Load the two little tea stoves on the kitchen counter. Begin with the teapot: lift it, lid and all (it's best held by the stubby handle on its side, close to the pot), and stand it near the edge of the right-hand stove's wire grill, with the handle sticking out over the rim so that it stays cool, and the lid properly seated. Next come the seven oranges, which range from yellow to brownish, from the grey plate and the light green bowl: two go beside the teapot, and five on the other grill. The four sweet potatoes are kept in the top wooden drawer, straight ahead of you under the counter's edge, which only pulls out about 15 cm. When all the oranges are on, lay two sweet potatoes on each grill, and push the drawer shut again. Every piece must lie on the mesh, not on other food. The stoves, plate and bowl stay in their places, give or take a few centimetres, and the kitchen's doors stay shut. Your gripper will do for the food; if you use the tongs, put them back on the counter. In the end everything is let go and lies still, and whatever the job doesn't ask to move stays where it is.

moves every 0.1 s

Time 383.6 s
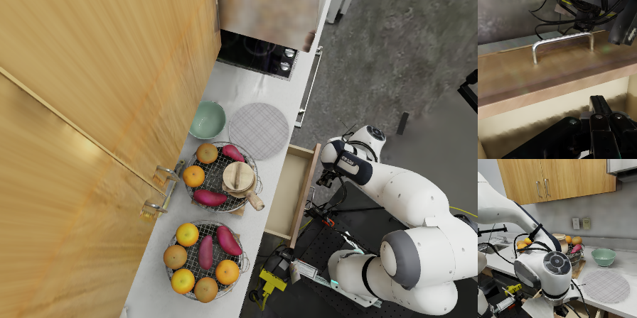C575 R578819313469591473465463414001e598672248

R521535518500492502499
R521537519500492502499
R519534518501492502499
R517536516500493502499
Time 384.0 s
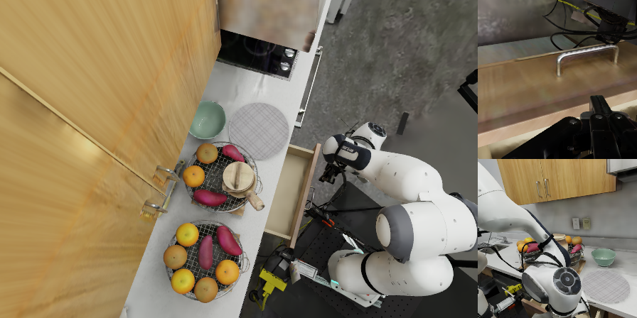C575 R583827318469591472469462413001e599676261

R515538514500494502499
R510537510501495502499
R505536506501496503499
R499533503501497503499
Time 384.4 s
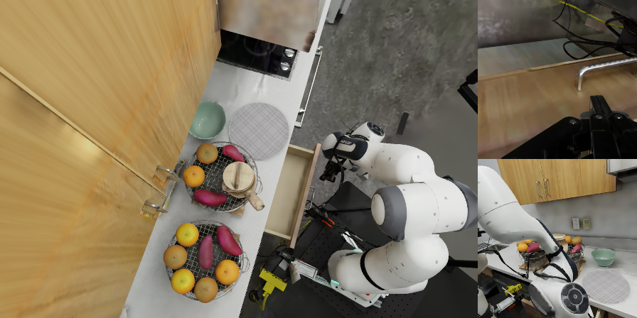C575 R586837321468590471472462412001e600681272

R494530503501497504499
R488525505502497505499
R483520506502497506499
R479515507503497506499
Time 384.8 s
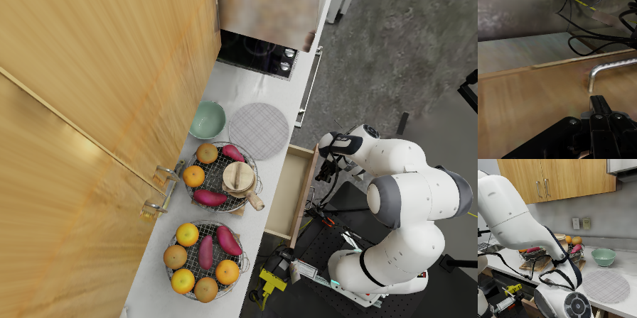C575 R582843322465589472473462412001e600685278

R477512508503497507499
R474510509504497509499
R471509510505497511499
R463509512505498514499
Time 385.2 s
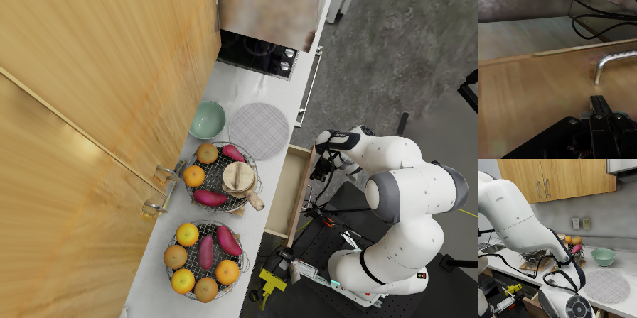C575 R576845325458587474476462410001e600687281

R457510514506498515499
R453511515506497516499
R452511515506497517499
R452511515506497517499
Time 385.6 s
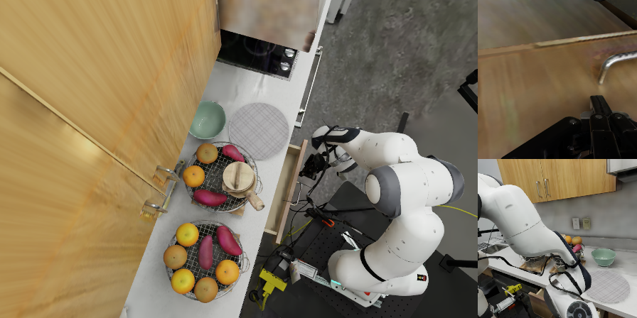C575 R564847329447582479481464409001e602691286

R452511515506497518499
R453510514506497517499
R456509513506498516499
R463507511505498514499
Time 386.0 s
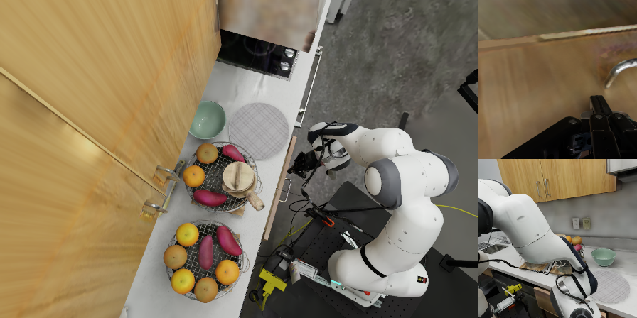C575 R553850333436575483486467407001e604696292

R468504509504498512499
R473503507503497510499
R476501506503497508499
R479500504503497507499
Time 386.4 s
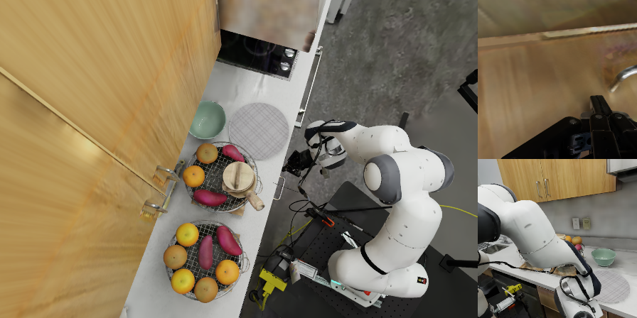C575 R547851336432571485488468406001e605700295

R482499503502498506499
R484499502502498506499
R484499502502498505499
R484499502502498505499
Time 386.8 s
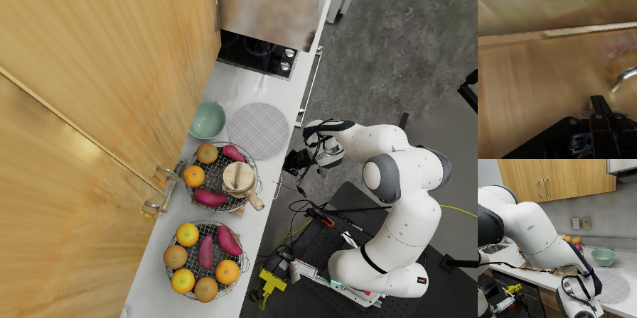C575 R544851337430570485489469406001e605701296

R483498502502498505499
R485498502502498505499
R487498501502497504499
R488498500502497504499
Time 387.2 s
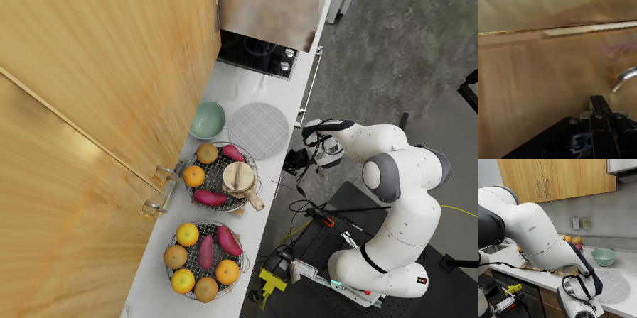C575 R543851337430569486489469406001e605701296

R488498500502497504499
R488498500502498504499
R488498500501498504499
R488498500501498504499
R488498500501498504499
R488498500501498504499
R500493497501498504499
R512488493501498504499
R521480490501498504528
R529472487502497503528
R530461483502496502540
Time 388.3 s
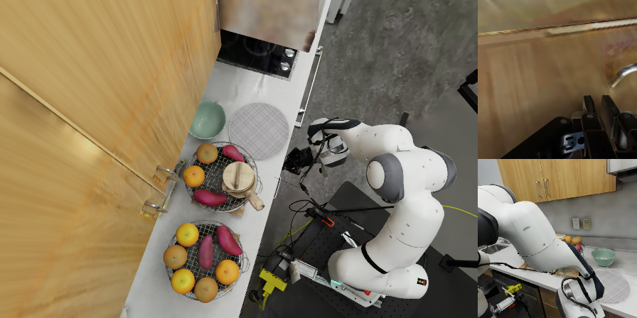C575 R547848338427567487488469406018e607700294

R528453479501495501540
R522453478501495500540
R519456477500495499540
R514468477499495499540
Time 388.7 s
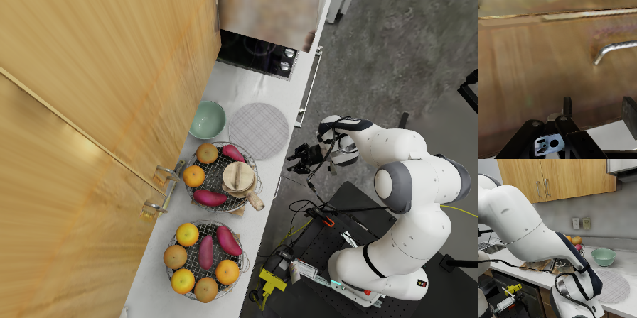C575 R552837338426567489489471405054e608692287

R510480478499496499539
R508489480498496499530
R506494481498496499521
R505495483498497499512
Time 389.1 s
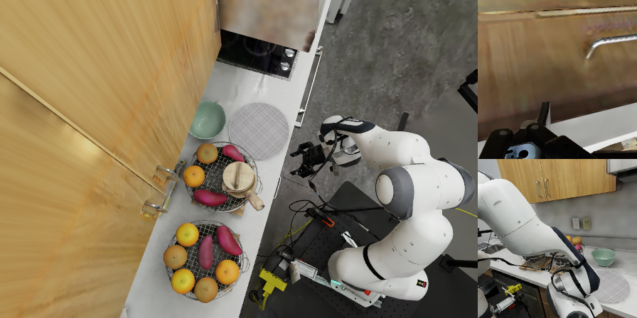C575 R553835336427567488489471405087e607689283

R505495484498497500500
R505495487499497500500
R504495492
R503496497
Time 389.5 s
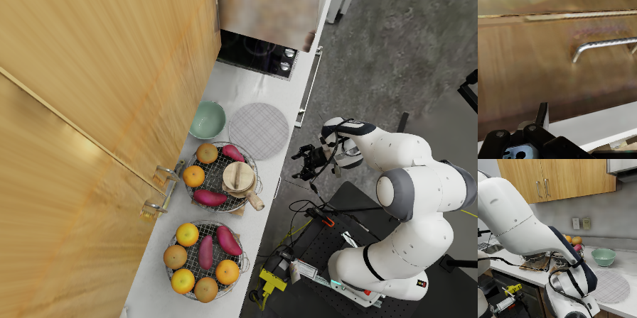C575 R554834332427567485492470405088e607688282

R501498499
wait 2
R499502501
R499502502
R499502502
R499502502
R499502502
R499502502
R499502502
R499502502
R499502502
R499502502
R499501502
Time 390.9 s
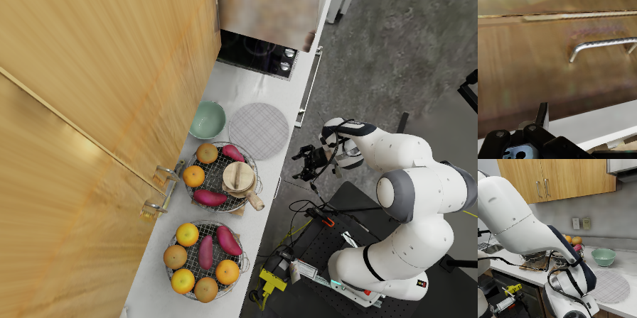C575 R554833332427567485492470405088e607687281

R499501502
R499500502
hold
hold
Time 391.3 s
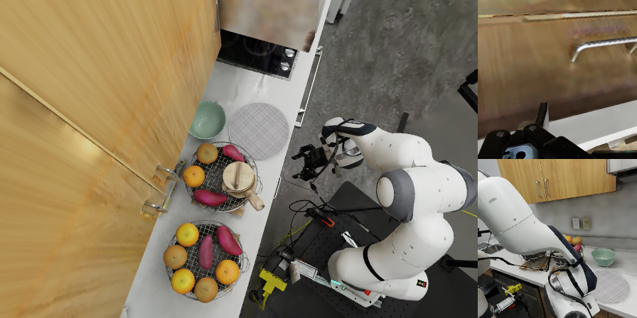C575 R554833332427567485492470405088e607688282

hold
hold
hold
hold
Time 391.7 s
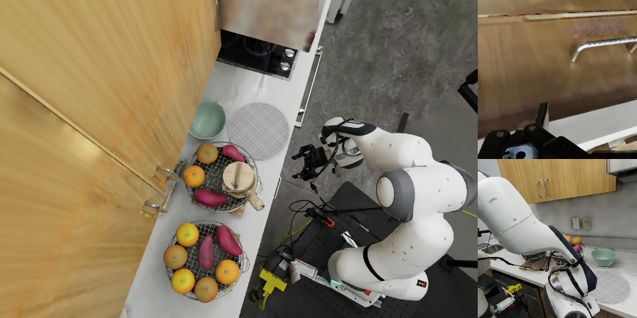C575 R554833332427567485492470405088e607688282

hold
hold
hold
hold
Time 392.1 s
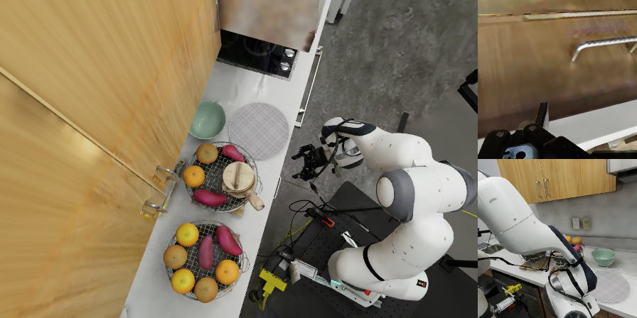C575 R554833332427567485492470405088e607688282

hold
hold
hold
hold
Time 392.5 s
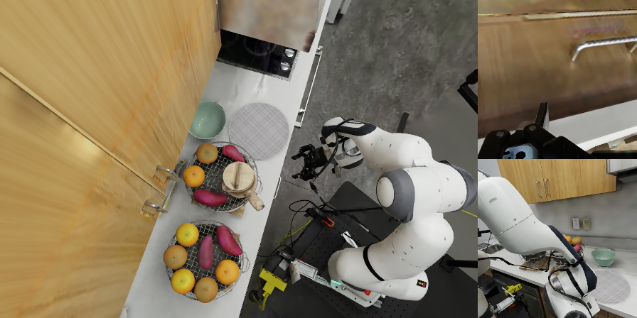C575 R554833332427567485492470405088e607688282

done
